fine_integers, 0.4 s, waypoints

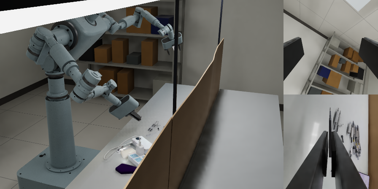R 383 -39 81, 45 58 -67, 77 13 63, 4. L 372 805 313, -5 70 -71, -83 -43 -36, 88. Camera 1001 -1676 867, -32 88 -34, 94 34 0
38289,-3882,8053,16203,23299,12490,405,37225,80485,31276,-21549,11191,5221,8767

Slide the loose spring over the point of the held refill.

38283,-3878,8059,16203,23300,12492,3,42298,79998,32963,-20264,12475,5785,8769
